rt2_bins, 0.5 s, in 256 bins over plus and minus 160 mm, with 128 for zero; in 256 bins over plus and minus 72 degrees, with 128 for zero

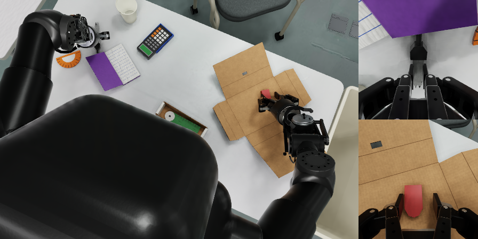R 465 -242 23, 48 34 -81, 57 -82 0, 49. L 393 446 16, 35 22 -91, -51 86 1, 16. Camera 89 -55 1047, 15 7 -99, 44 -90 0

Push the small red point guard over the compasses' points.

0 128 128 127 128 128 128 164 128 128 128 128 128 128 255
